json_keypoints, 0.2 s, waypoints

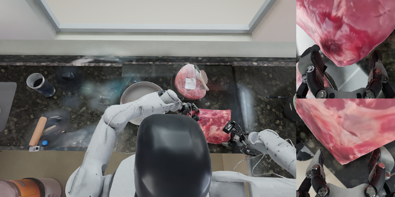R 245 -425 27, 20 43 -88, 73 -66 -15, 96. L 383 -221 38, -11 -66 -74, -53 67 -52, 93. Camera 68 30 1164, 35 1 -94, 1 -100 -1
{"right": {"points": [220.8, -476.5, 132.9, 203.0, -387.1, 35.8, 287.6, -463.8, 18.3]}, "left": {"points": [397.1, -141.9, 127.3, 353.2, -183.2, 9.1, 413.5, -259.3, 67.5]}}

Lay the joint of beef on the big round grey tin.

{"right": {"points": [223.5, -470.7, 133.7, 206.0, -379.5, 38.0, 291.5, -456.4, 19.8]}, "left": {"points": [393.1, -147.4, 128.1, 348.5, -189.9, 10.8, 408.8, -265.0, 69.0]}}
